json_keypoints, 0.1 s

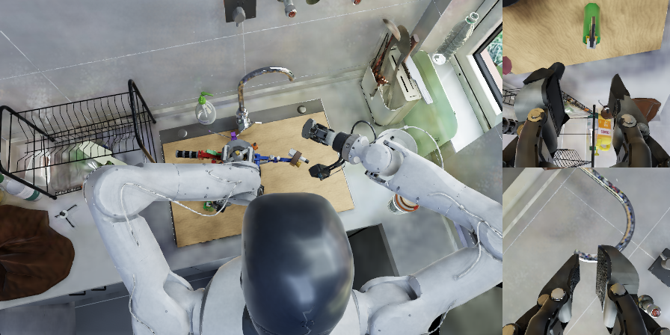R 503 -102 281, 57 69 -45, -15 62 77, 15. L 313 173 163, 7 37 -93, -99 10 -3, 38. Camera 50 48 1243, 32 1 -95, 1 -100 -1
{"right": {"points": [434.5, -185.1, 334.5, 505.2, -112.8, 267.6, 500.0, -91.2, 294.4]}, "left": {"points": [305.3, 129.1, 274.2, 284.7, 175.9, 161.9, 342.0, 170.0, 163.7]}}

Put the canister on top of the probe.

{"right": {"points": [434.4, -185.1, 334.5, 505.0, -112.9, 267.3, 499.8, -91.0, 294.6]}, "left": {"points": [302.1, 122.0, 245.9, 282.8, 183.4, 140.5, 340.4, 174.8, 141.1]}}
